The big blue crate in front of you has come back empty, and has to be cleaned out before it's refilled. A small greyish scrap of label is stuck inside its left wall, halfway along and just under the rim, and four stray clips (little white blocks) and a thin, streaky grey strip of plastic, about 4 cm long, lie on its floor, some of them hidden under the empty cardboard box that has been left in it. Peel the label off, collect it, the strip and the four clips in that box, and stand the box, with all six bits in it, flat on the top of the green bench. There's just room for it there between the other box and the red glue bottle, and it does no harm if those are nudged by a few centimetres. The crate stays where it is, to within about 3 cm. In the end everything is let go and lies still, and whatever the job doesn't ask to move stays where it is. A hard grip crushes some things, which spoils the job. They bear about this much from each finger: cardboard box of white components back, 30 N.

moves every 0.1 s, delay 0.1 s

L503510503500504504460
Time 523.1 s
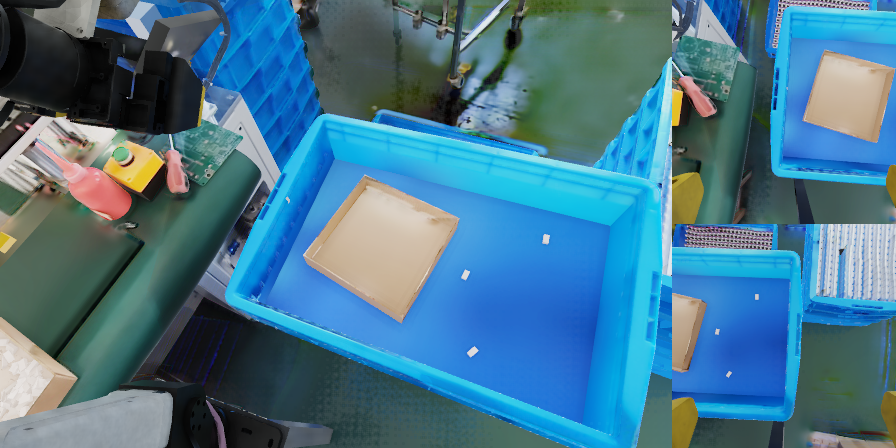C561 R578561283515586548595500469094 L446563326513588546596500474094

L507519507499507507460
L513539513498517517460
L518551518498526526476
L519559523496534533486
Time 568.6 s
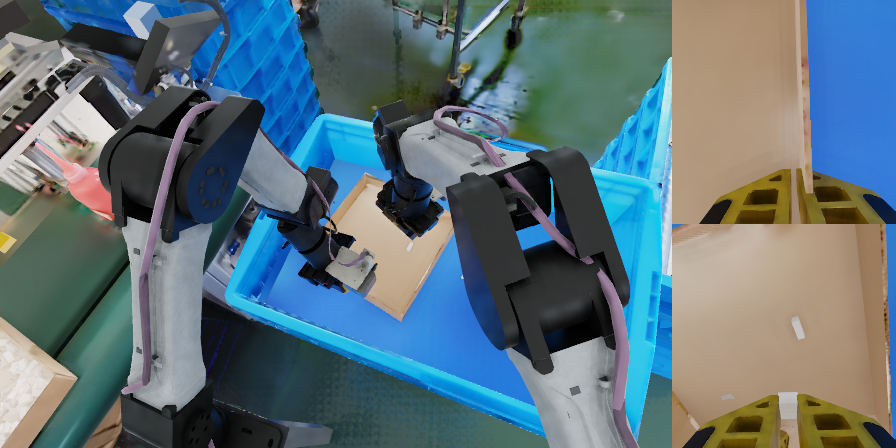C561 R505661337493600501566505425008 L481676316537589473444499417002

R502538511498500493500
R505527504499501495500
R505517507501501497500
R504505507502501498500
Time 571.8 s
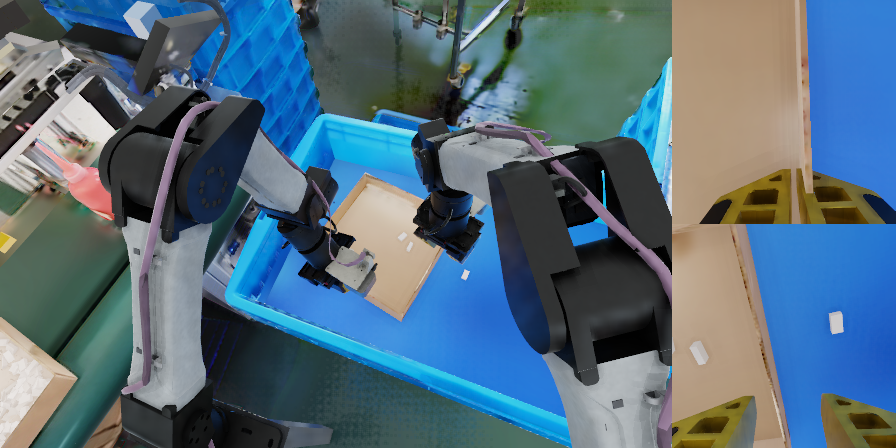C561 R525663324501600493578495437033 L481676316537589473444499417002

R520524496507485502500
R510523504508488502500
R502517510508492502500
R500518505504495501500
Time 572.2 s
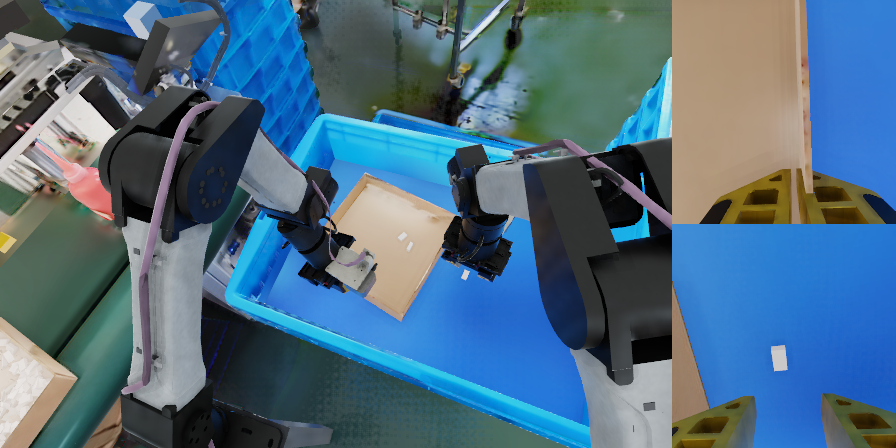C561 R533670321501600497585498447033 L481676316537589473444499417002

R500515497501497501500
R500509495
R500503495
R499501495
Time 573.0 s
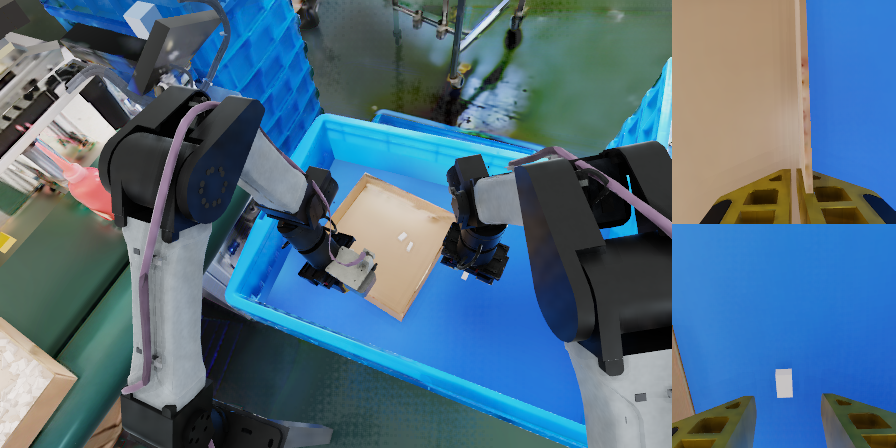C561 R533675321500600499587499450033 L481676316537589473444499417002

R499497501
R499497501
R498496502
R499496502
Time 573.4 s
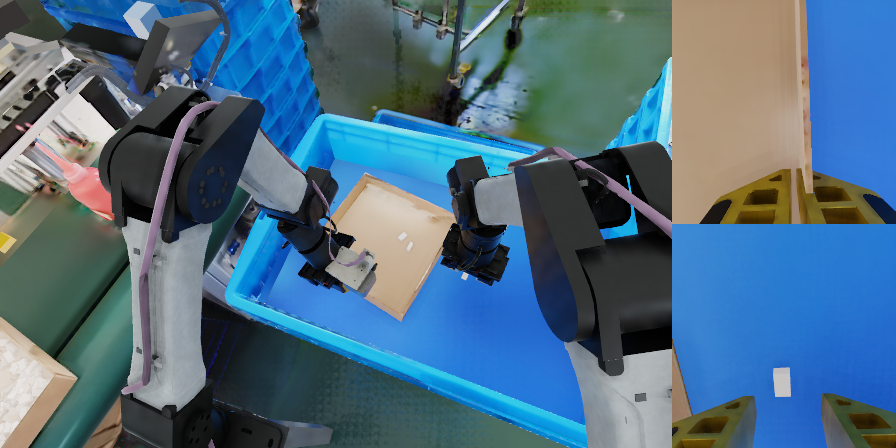C561 R533676320500600499587499450033 L481676316537589473444499417002

R499497502
R499497502
R499497502
R500497502
R500497502
R500497502
R500498502
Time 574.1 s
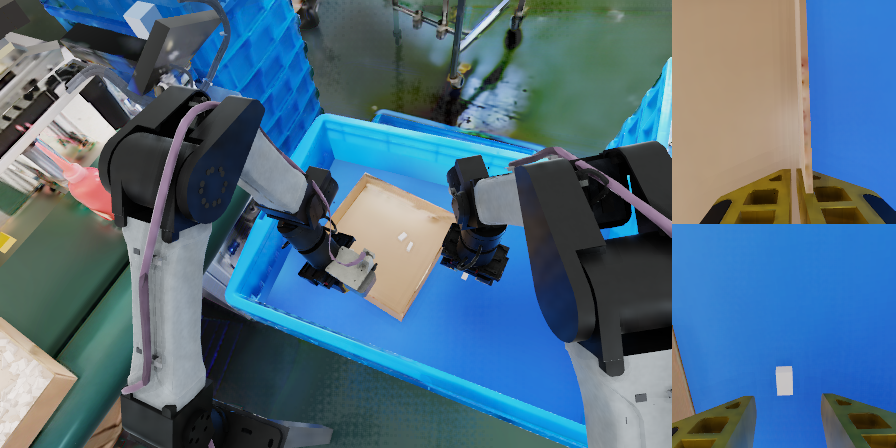C561 R533675320500600499587500450033 L481676316537589473444499417002

hold
hold
hold
R500504500500500499495
R500507500499500499495
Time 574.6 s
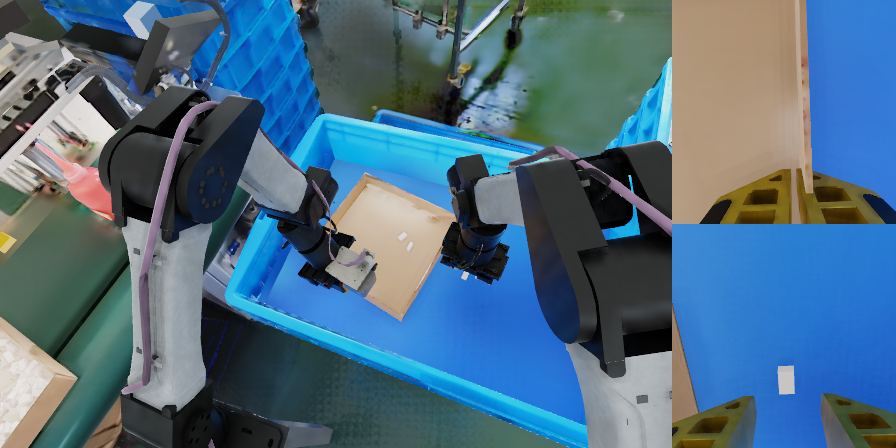C561 R533675321500600499587500450032 L481676316537589473444499417002

R500511500
R500514501
R500515501
R501516500
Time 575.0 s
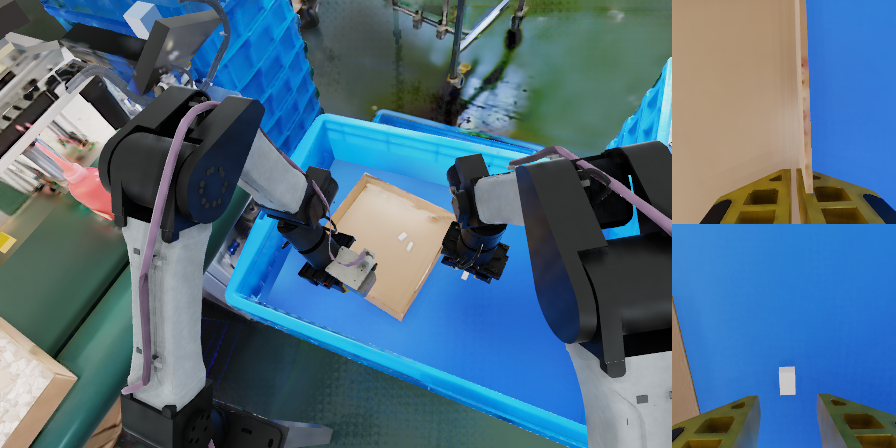C561 R533675321500600500587500450029 L481676316537589473444499417002

R501517498
R501517496
R501517495
R501516496
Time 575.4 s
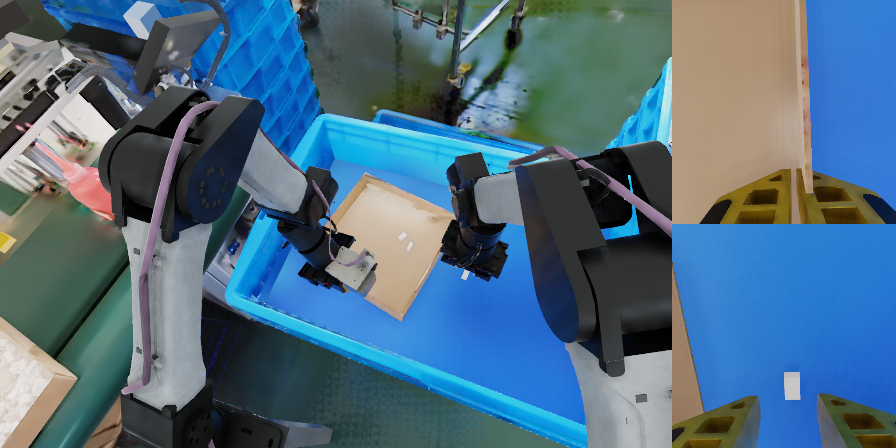C561 R532675322499600501587501450029 L481676316537589473444499417002

R501516496
R501513495
R501507497
hold
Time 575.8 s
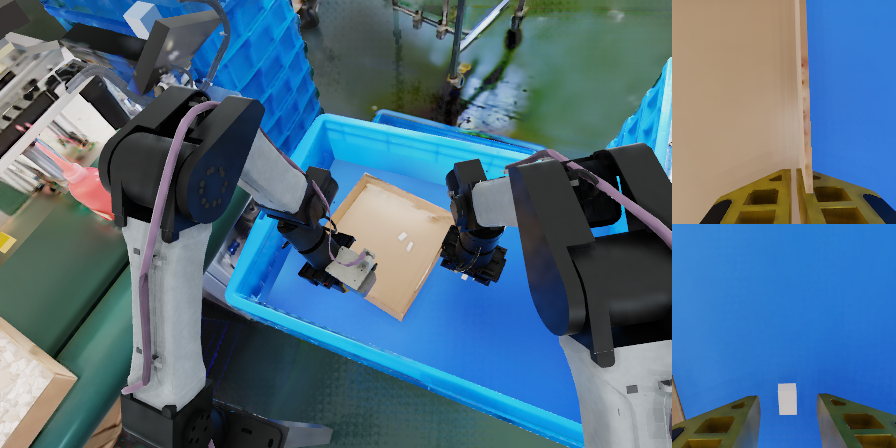C561 R533679321500600499587500450029 L481676316537589473444499417002

hold
hold
hold
hold
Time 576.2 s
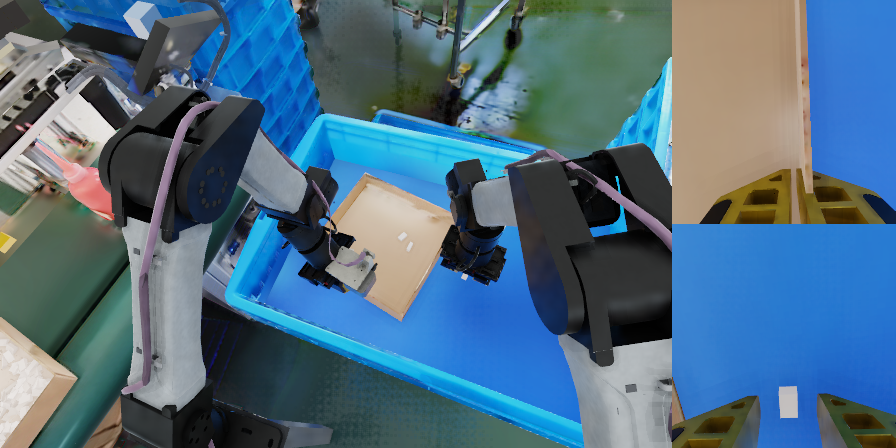C561 R533679321500600499587499450029 L481676316537589473444499417002

hold
R500503499
R500504499
R500506499500499500495
R500506500500500500495
R500505500500500500495
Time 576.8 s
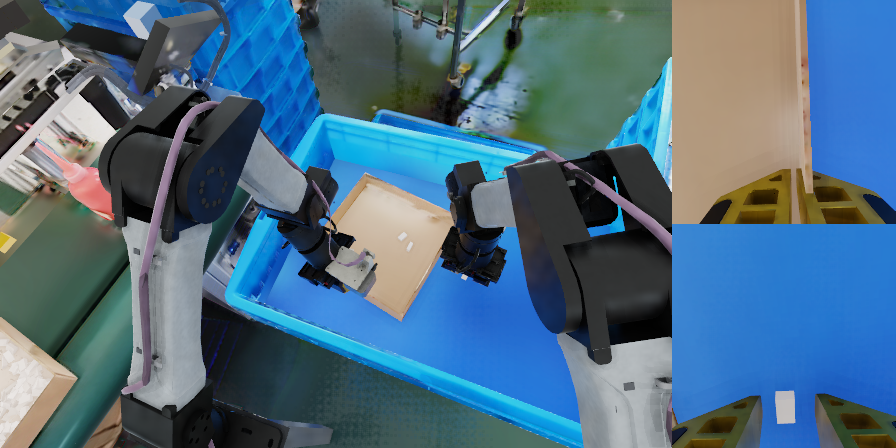C561 R533680321500600499587499450026 L481676316537589473444499417002

R500504500500500500495
R500504500500500500495
R500504499500500500495
R501504499500500500495
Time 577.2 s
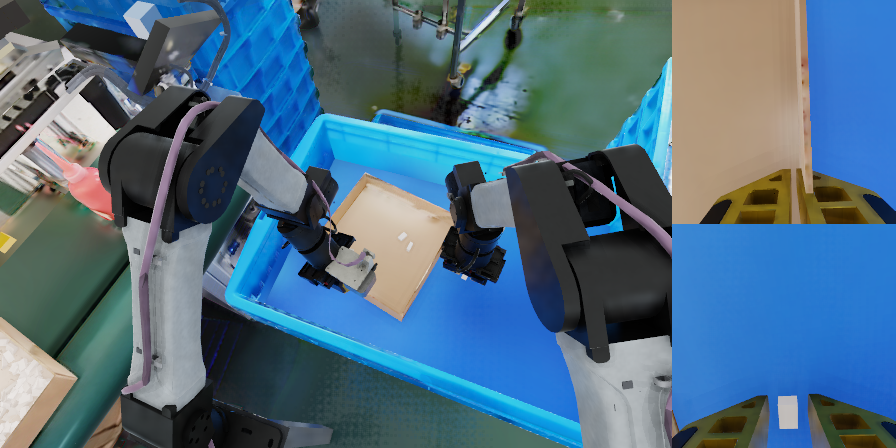C561 R533680321500600499587499450019 L481676316537589473444499417002

R501504498500500500495
R501504497500499500495
R500504497499499500495
R500504497499499500495
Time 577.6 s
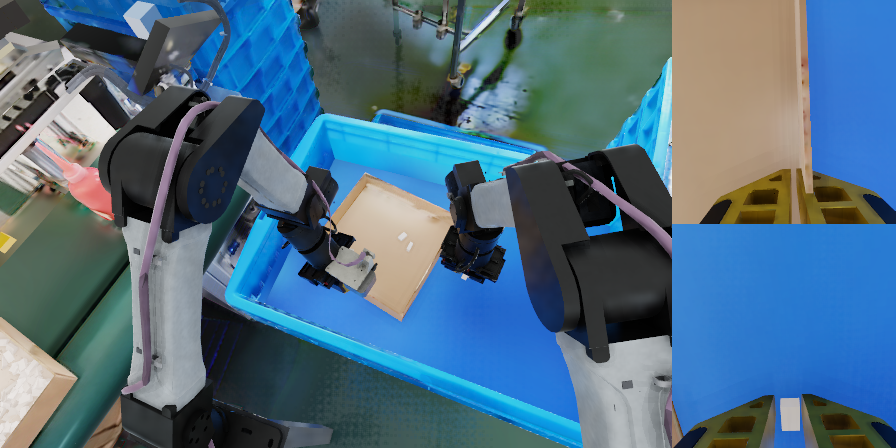C561 R533680322500600500587500450012 L481676316537589473444499417002

R500504496499500500495
R500503496499500500495
R500503496499500500495
R500503496499500500495
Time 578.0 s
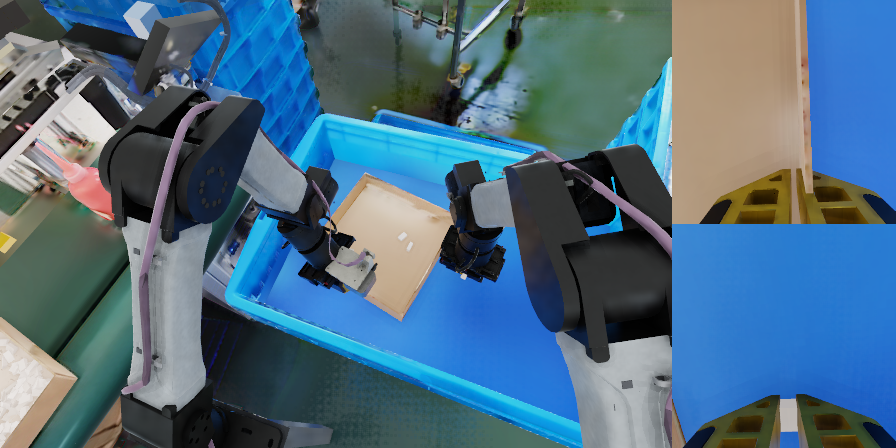C561 R533680322500600500587500450008 L481676316537589473444499417002

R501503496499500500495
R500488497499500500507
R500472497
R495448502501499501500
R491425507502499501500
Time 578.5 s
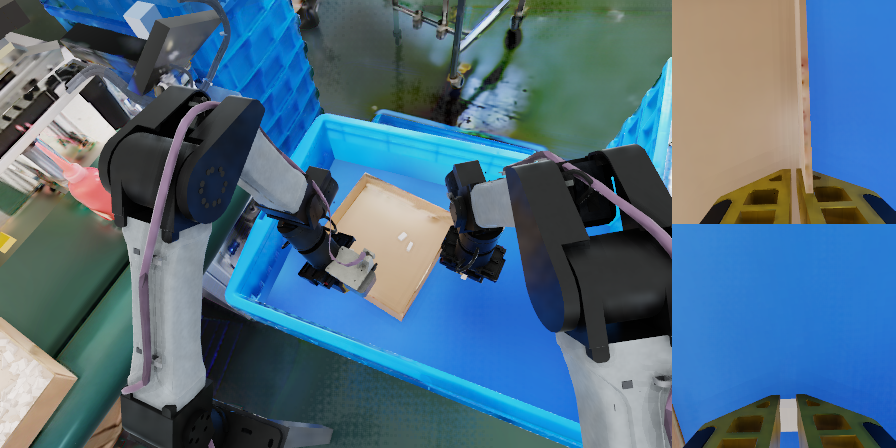C561 R533680321500600498587499450008 L481676316537589473444499417002

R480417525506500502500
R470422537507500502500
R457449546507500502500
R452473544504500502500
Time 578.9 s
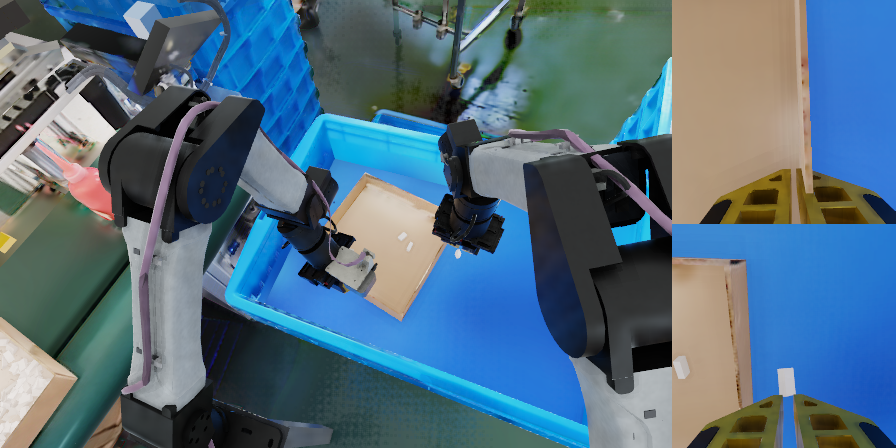C561 R528660331499600505587503451005 L481676316537589473444499417002

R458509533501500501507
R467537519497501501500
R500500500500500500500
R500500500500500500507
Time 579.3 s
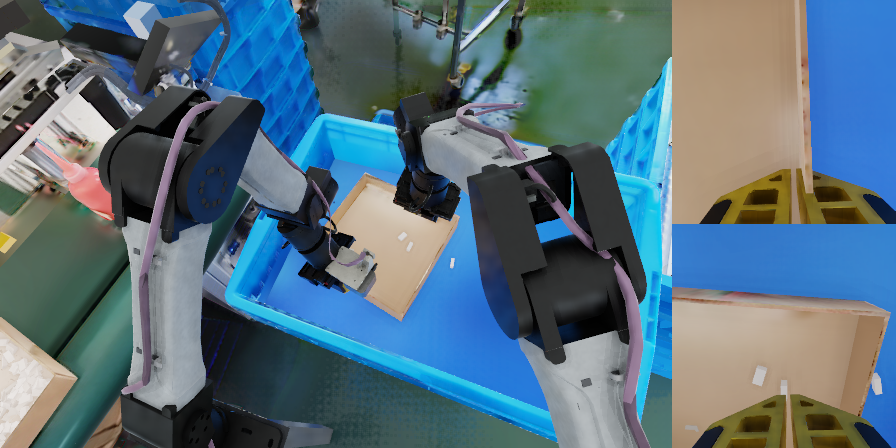C561 R515663343498599510588507453002 L481676316537589473444499417002

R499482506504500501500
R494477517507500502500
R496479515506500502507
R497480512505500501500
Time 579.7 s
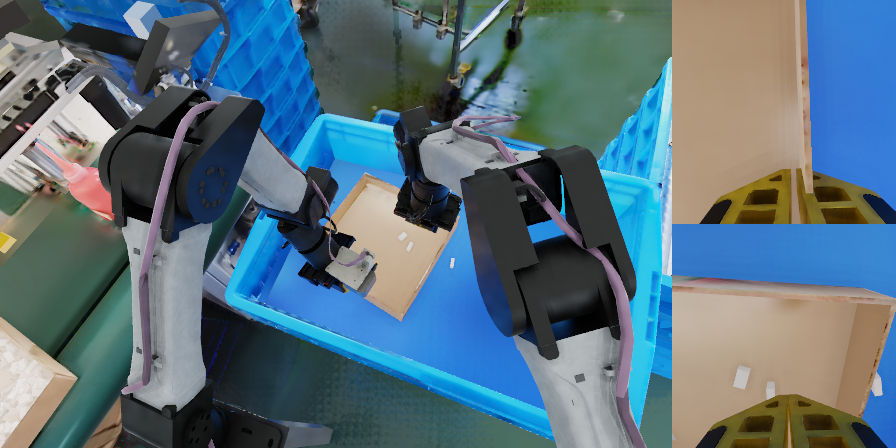C561 R516666341499600507588505453000 L481676316537589473444499417002

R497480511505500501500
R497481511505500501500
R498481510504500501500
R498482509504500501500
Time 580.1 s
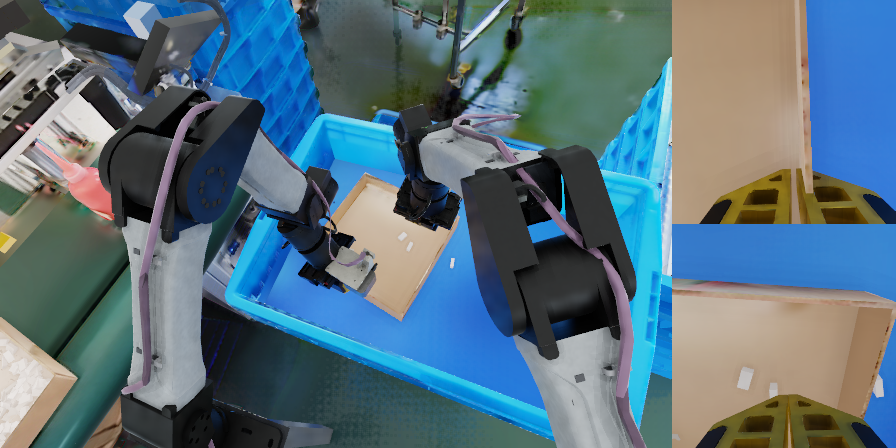C561 R515666342498600508588505453000 L481676316537589473444499417002

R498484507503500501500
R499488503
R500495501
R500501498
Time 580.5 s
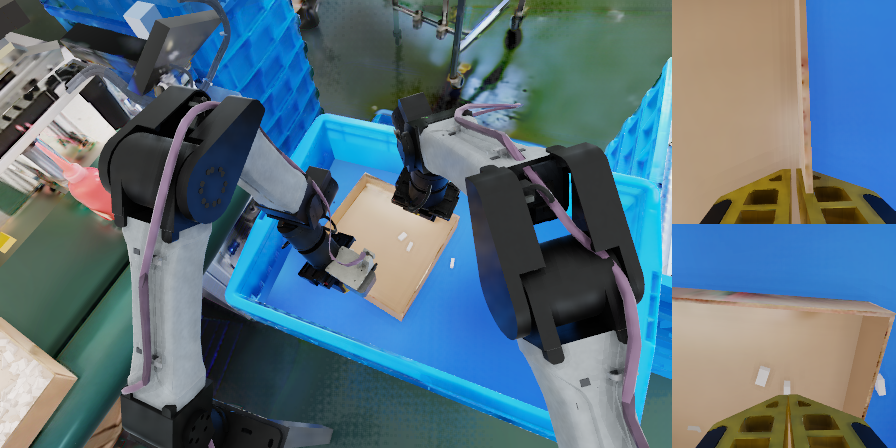C561 R515661344497599512588508453000 L481676316537589473444499417002

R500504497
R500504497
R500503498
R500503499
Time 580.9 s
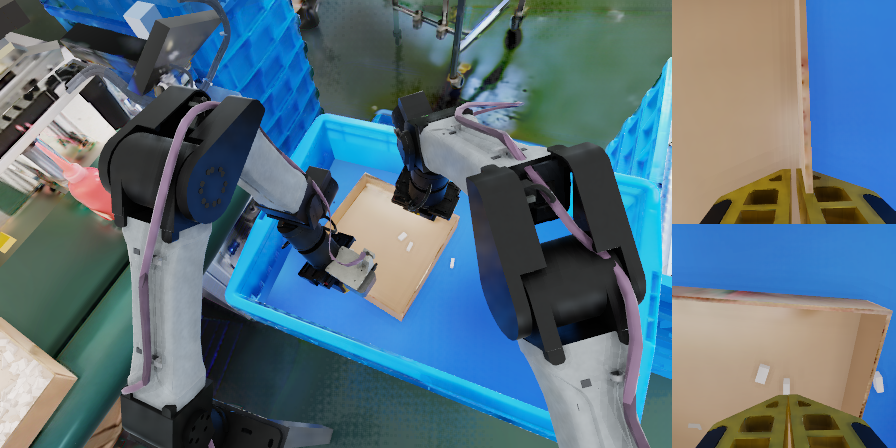C561 R515660344497599512588508453000 L481676316537589473444499417002

R502497496499499500536 L498494500500498500500
R505490493499498500536 L496488500500496500500
R516487476497495499521 L488487501500491499500
R527484461495492498500 L480488503500485499500
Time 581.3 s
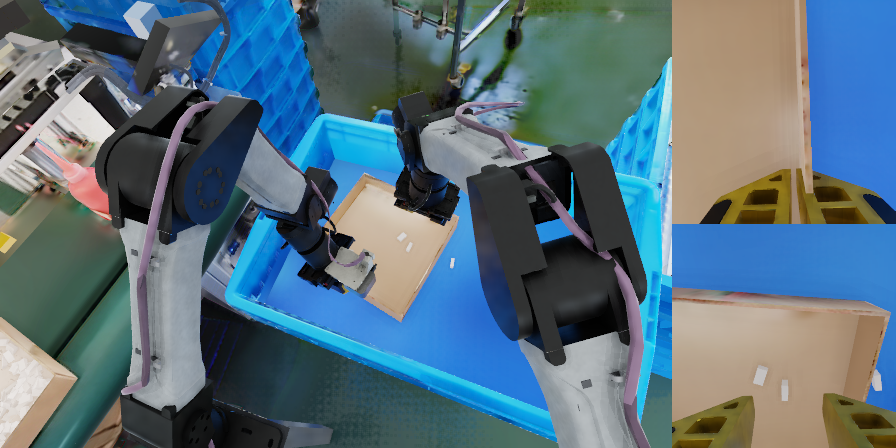C561 R515660343498599511588507454035 L481675315537589474445499417002

R532495458494490498500 L478494504500485499500
R530508465495488499500 L482498505500489499500
R522531475495487499500 L493499506501494499500
R514547479495486499500 L499498505502497499500
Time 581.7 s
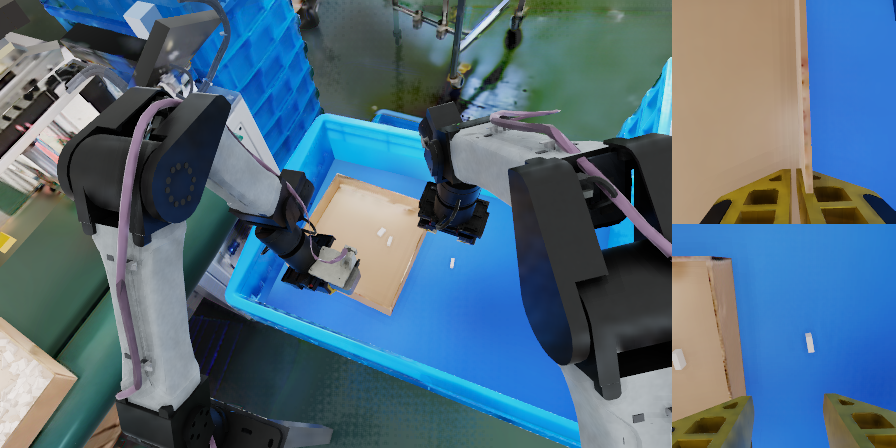C561 R525658330500600504592502460035 L474673315540589477456497410002

R507549487496488500500 L501498503
R504555489496490500500 L500498503
R504550488495494500500 L500497503
R504541488495496500500 L500497503
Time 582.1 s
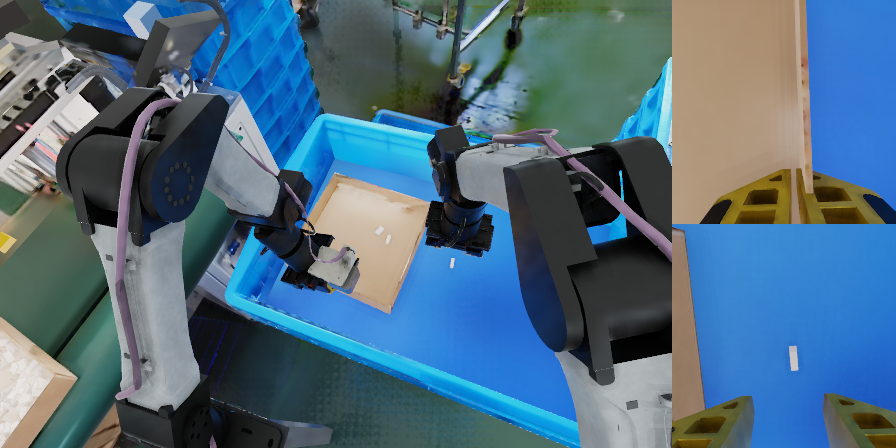C561 R527667328500600502595501469035 L474674315541589478457498410002

R503528490496498500500 L500497503
R503521491497498500500 L500498502
R503518491497499500500
R503518490497499500500
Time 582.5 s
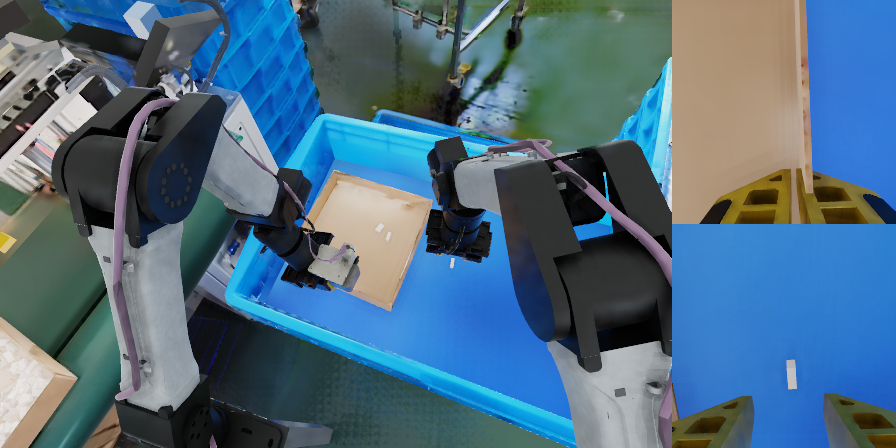C561 R527672328500600502596501471035 L475673316541589480457499410002

R503518489496499500500
R503518488496499500500
R503516488495499500500
R502512490496500500500
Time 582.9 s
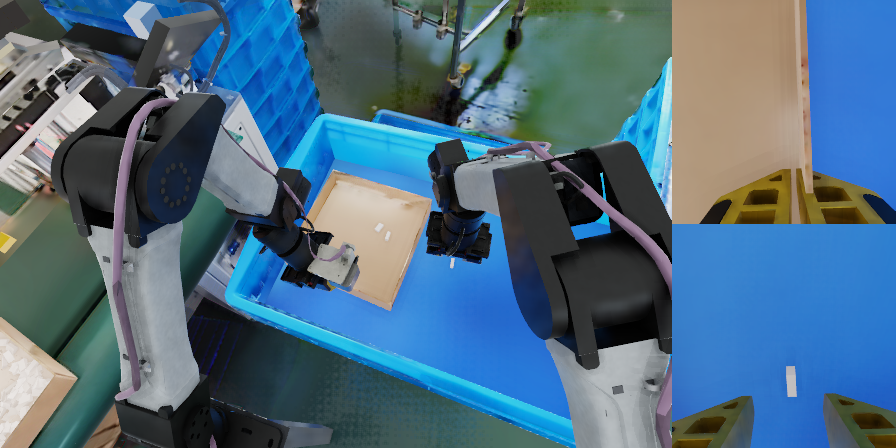C561 R527674327500600501596500472035 L474673316542589480458499409002

R500505495
hold
R499498499
R499498500
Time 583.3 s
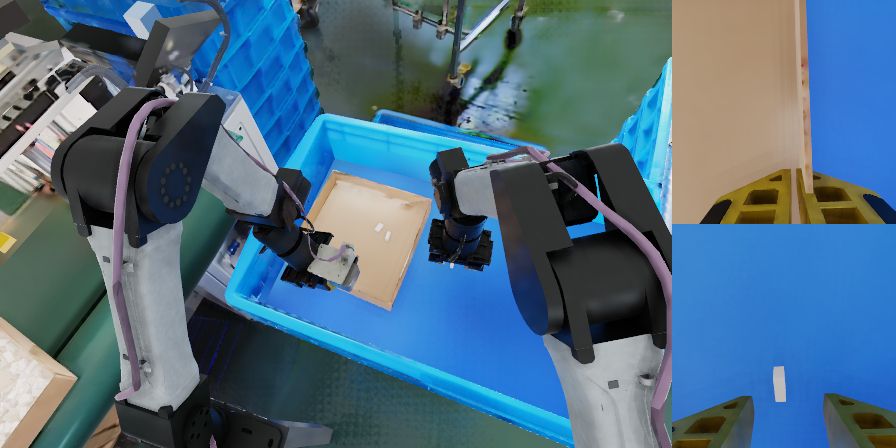C561 R528677325500600498596499472035 L474673316542589480458499409002

R499498500
R499498501
R499498501
R500498501
hold
R500498501
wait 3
R499498501
R499498501
R500498502
R500498502
R498501504501498500490
R497504507502497500490
R497506508502497500494
R497509508502497500500
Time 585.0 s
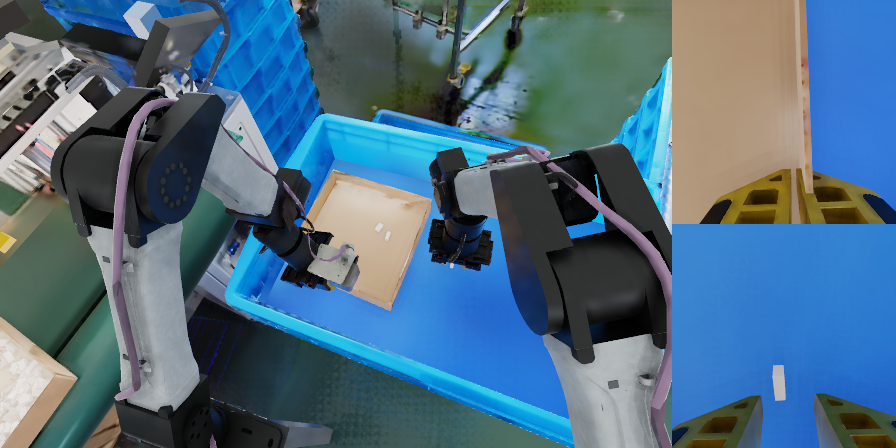C561 R528676325500600499596499472026 L474673316542589480458499409002

R498513505
R498516501
R499517500
R499515501
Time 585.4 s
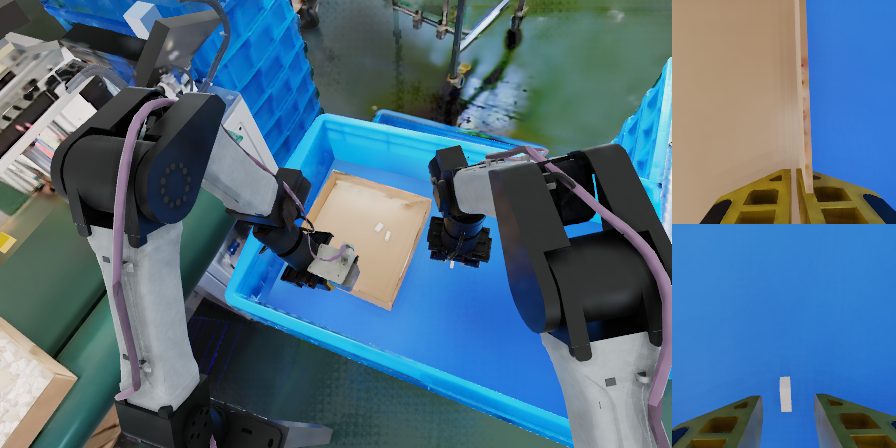C561 R528677327500600500596500473026 L474673316542589480458499409002

R499512502
R498510502
R498509502
R498509502
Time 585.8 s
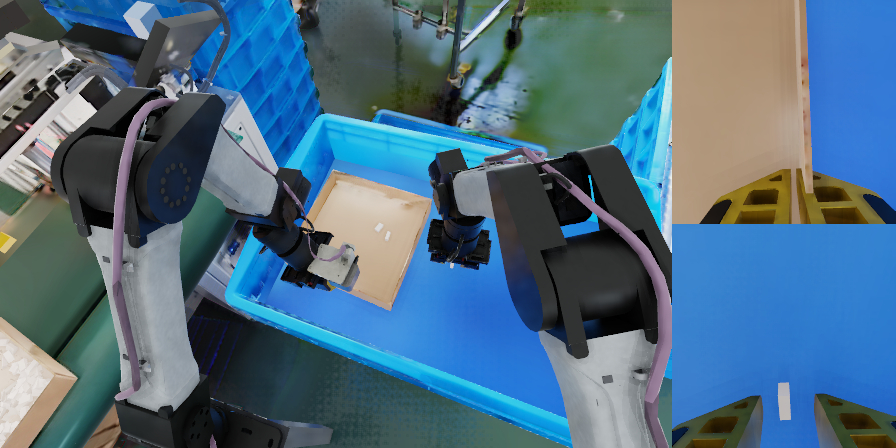C561 R528679327500600500596500473026 L474673316542589480458499409002

R499508501
R500505501
hold
hold
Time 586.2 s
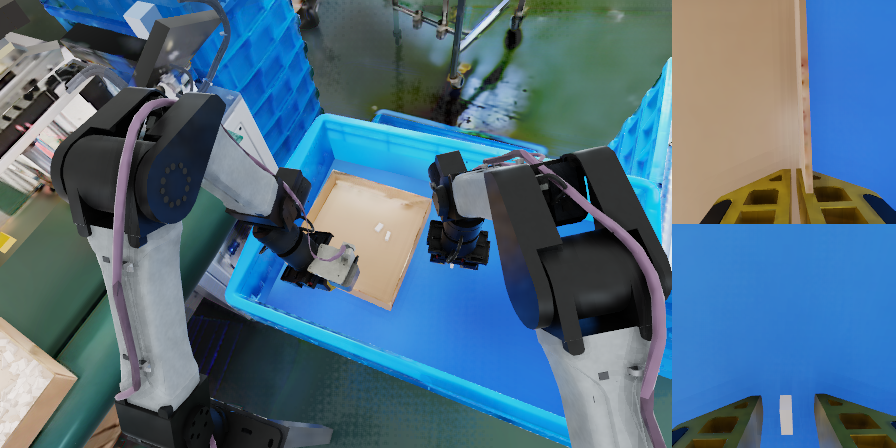C561 R528680327500600500597500474026 L474673316542589480458499409002

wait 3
R500501498
R500501499
R500502498
R500502498
R500501499
R500501499
R500501499500500500495
R500501499500500500495
R500502498500500500495
R500502498499500500495
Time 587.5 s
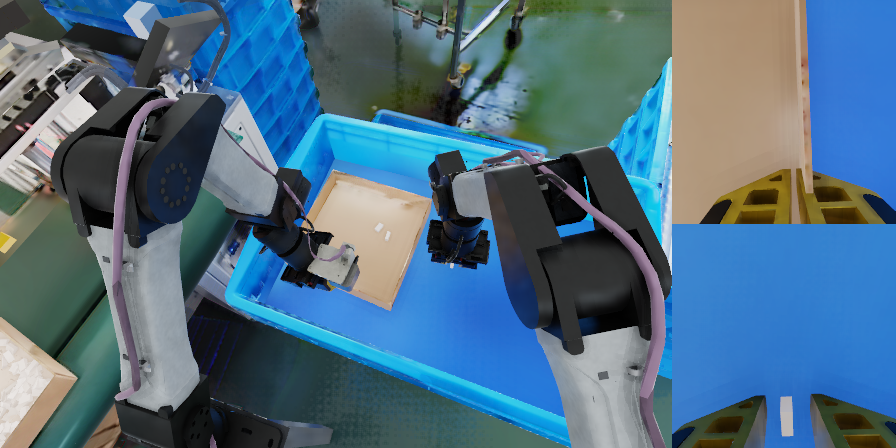C561 R528680327500600500597500474022 L474673316542589480458499409002

R500501498500500500495
R501501497499500500495
R501501497499500500495
R500501497499500500495
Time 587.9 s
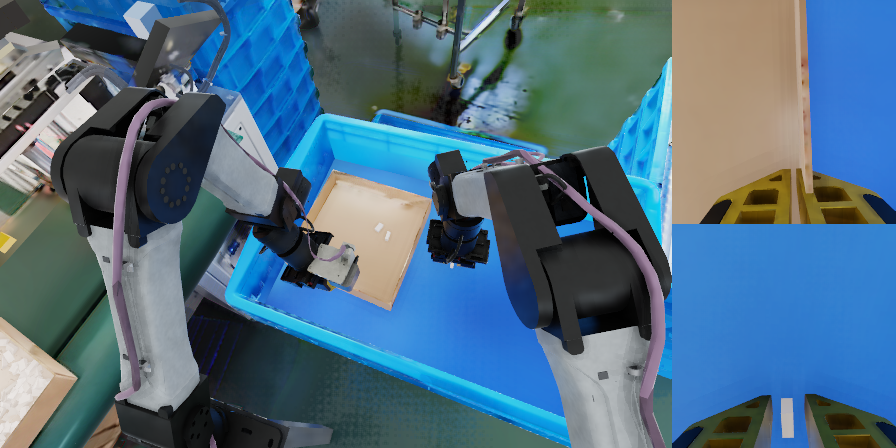C561 R528680327500600500597500474015 L474673316542589480458499409002

R500501497499500500495
R501501497499500500495
R501501497499501500495
R501501496499500500495
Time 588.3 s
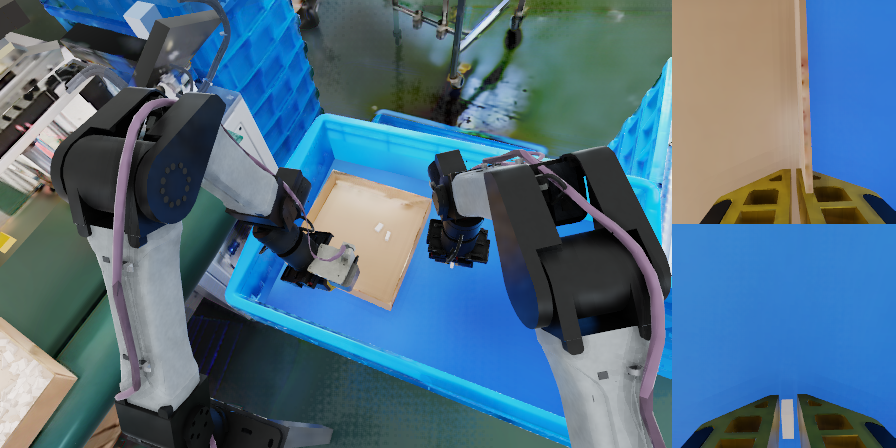C561 R528680328500600501597500474007 L474673316542589480458499409002

R500501496499500500495
R500501496
R500501496
R501501496
R501502496499501500507
R501501496
R500501496
R500501496
R501501496
R501501496
R501501496
R500501496
R500491496
R501480496
R501455497502500501500
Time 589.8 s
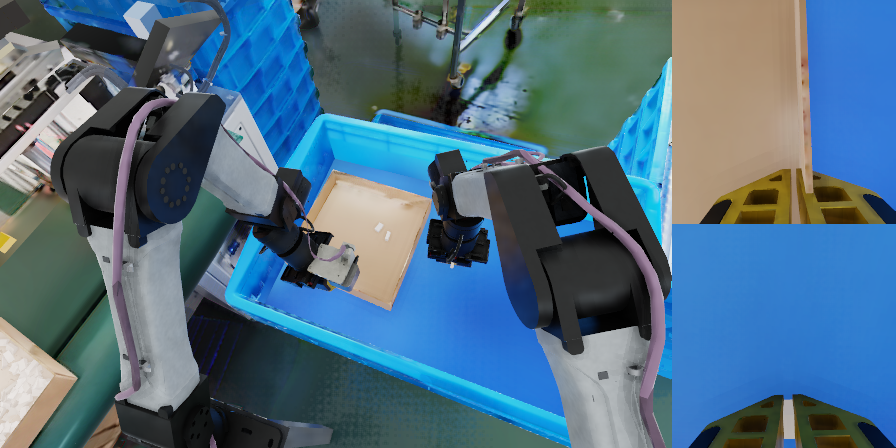C561 R528680328500600501597500474004 L474673316542589480458499409002

R500431498504500502500
R492417509507500503500
R483414526511500503500
R467435538511501503500
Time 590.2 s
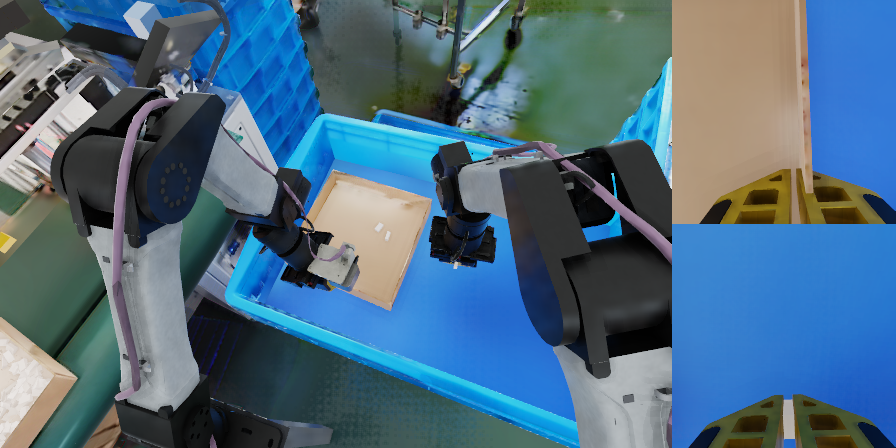C561 R528668325499600501597501474004 L474673316542589480458499409002

R452456542509500503500
R439472546508501504500
R436488543506501503500
R450508530503503502500
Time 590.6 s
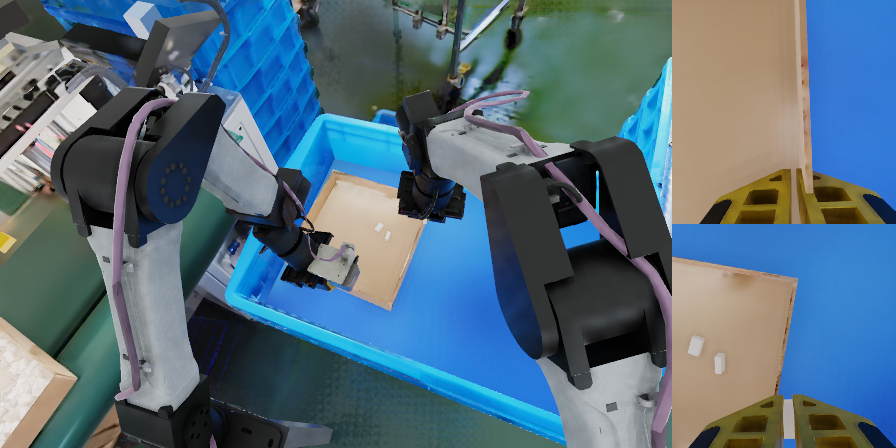C561 R513656342495599515597508478004 L474673316542589480458499409002

R464518521501504502500
R482525510501504501500
R492527508502504501500
R497519506503503501500
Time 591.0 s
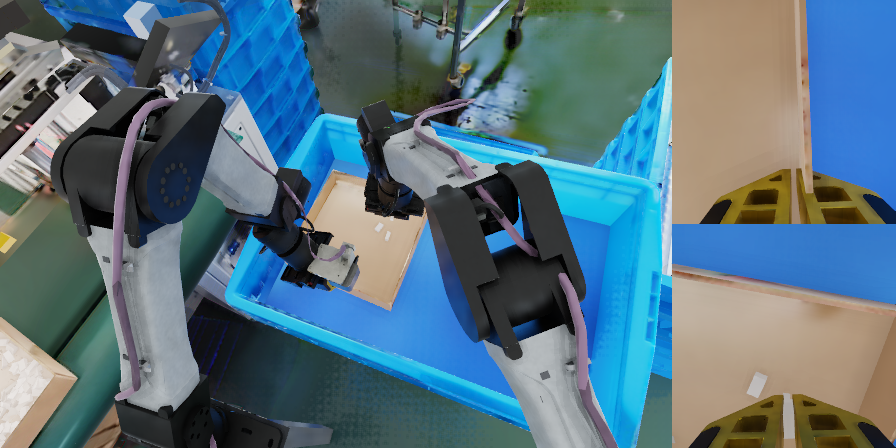C561 R501666347494599514597509477004 L474673316542589480458499409002

R496512509504503501500
R496502508504502501500
R496495508504502501500
R496490508504502501500
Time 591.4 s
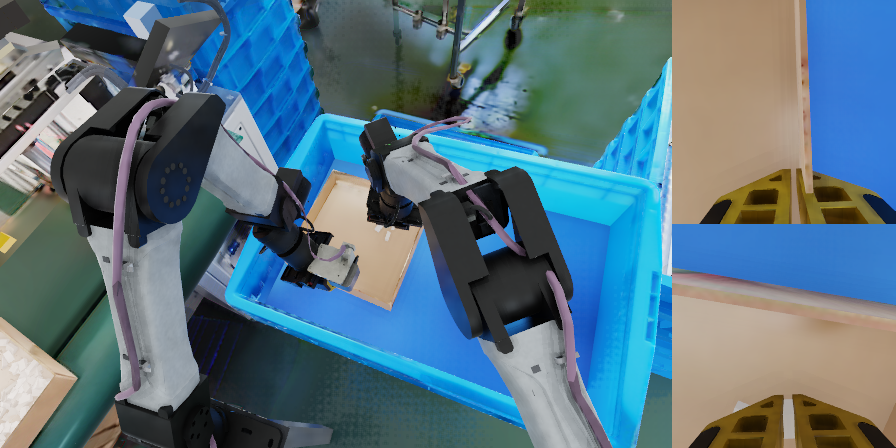C561 R501674347494599514597509476004 L474673316542589480458499409002

R496489507503502501500
R497489506502502501500
R497489506
R497489506
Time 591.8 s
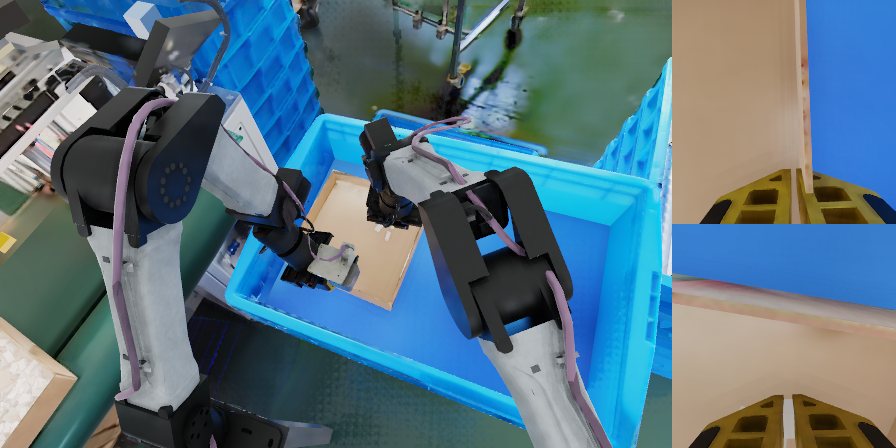C561 R501674347493599515596510476004 L474673316542589480458499409002

R497489506
R497490505
R497491504
R498493502
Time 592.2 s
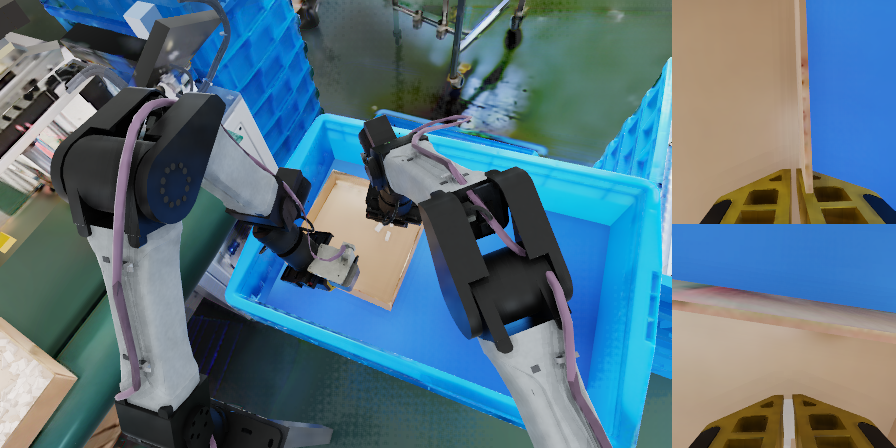C561 R501673348493599516596511474004 L474673316542589480458499409002

R498494503
R498494502
R499495503
R499496502
